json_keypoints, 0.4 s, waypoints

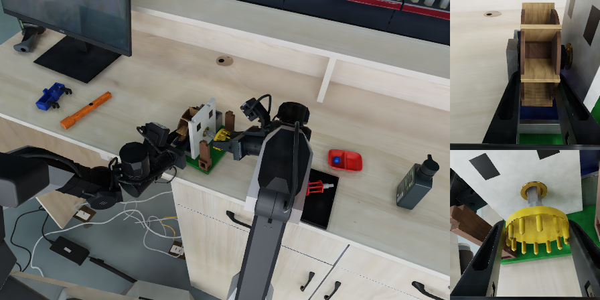R 399 -222 68, 24 91 -32, 86 -36 -37, 54. L 398 -125 62, 93 -36 -2, -36 -93 0, 29. Camera -140 -330 704, 62 11 -78, 20 -98 2
{"right": {"points": [369.9, -332.0, 106.4, 367.2, -209.1, 81.1, 430.6, -235.4, 53.9]}, "left": {"points": [285.6, -82.1, 64.8, 388.9, -147.8, 62.2, 406.4, -102.1, 62.2]}}

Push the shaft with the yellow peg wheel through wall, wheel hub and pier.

{"right": {"points": [370.0, -332.1, 106.3, 372.5, -211.3, 78.4, 425.7, -233.5, 55.8]}, "left": {"points": [285.6, -82.1, 64.8, 386.6, -153.9, 62.1, 408.7, -96.0, 62.2]}}
